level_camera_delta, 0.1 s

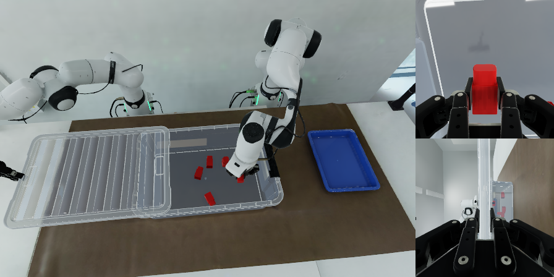R -739 853 362, 97 0 -25, 0 100 1, 18. L 143 943 403, 0 100 -1, -100 0 -4, 32. Camera 1036, 0 84 54, 100 0 0

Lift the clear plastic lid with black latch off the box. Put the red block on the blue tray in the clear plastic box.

R500500500500500500483 L500548496500498499469
